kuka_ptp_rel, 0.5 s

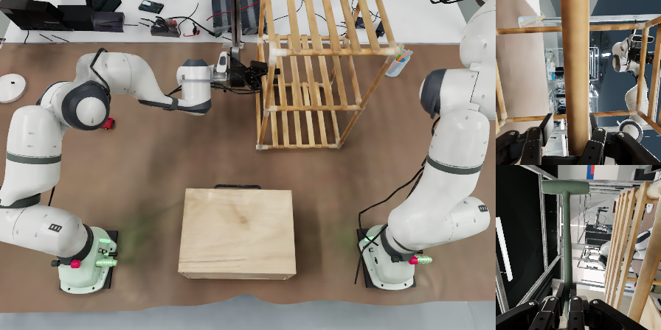R joints 9 36 -45 -72 118 41 -9, 602 -451 633, -23 96 15, 8 17 -98, 12. L joints -14 55 -35 -81 -96 130 53, 550 -142 279, -5 -100 7, -2 7 100, 51. Camera -205 -8 1160, 42 -2 -91, -2 -100 2

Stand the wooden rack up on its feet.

R: GRIP(0.1)
L: PTP_REL {A1 -0.08, A2 0.02, A3 0.17, A4 0.19, A5 0.08, A6 -0.19, A7 -0.18}
L: GRIP(51.1)
